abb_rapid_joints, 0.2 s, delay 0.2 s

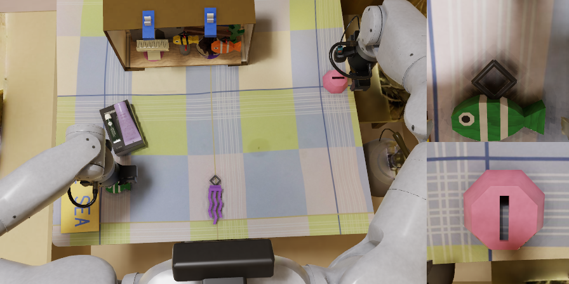R joints 1 -55 -55 -50 44 1 52, 490 -362 70, 0 0 -100, 100 -4 0, 81. L joints 53 -20 -15 -114 -137 40 64, 231 251 35, -13 0 -99, 2 -100 0, 76. Camera 91 11 1116, 22 -1 -98, -5 -100 0
T_ROB_R: MoveAbsJ [1.2,-55.2,-55.4,-50.0,44.2,1.0,52.4], vmax, fine, tool0;
T_ROB_R: g_MoveTo 81.4;
T_ROB_L: MoveAbsJ [53.5,-20.1,-15.2,-114.2,-136.8,39.7,64.4], vmax, fine, tool0;
T_ROB_L: g_MoveTo 76.1;

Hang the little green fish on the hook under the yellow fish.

T_ROB_R: g_MoveTo 82.5;
T_ROB_L: MoveAbsJ [55.0,-22.1,-14.3,-111.4,-133.5,39.4,62.0], vmax, fine, tool0;
T_ROB_L: g_MoveTo 36.2;
